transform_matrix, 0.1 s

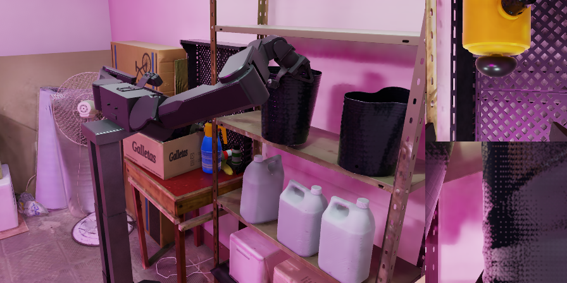R 452 -432 634, 71 -27 -65, 40 91 6, 8. L 502 317 339, 86 -29 -42, 31 95 -1, 74. Camera -502 -1208 848, 55 76 -34, 81 -59 0
right matrix: -0.581 0.403 0.707 0.452 0.306 0.913 -0.269 -0.432 -0.754 0.060 -0.654 0.634; gripper: 0.008
left matrix: -0.405 0.313 0.859 0.502 0.124 0.950 -0.287 0.317 -0.906 -0.009 -0.423 0.339; gripper: 0.074

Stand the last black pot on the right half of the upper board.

right matrix: -0.508 0.588 0.630 0.482 0.429 0.807 -0.407 -0.470 -0.747 0.063 -0.662 0.628; gripper: 0.000
left matrix: -0.396 0.314 0.863 0.503 0.125 0.949 -0.288 0.316 -0.910 -0.006 -0.415 0.340; gripper: 0.075
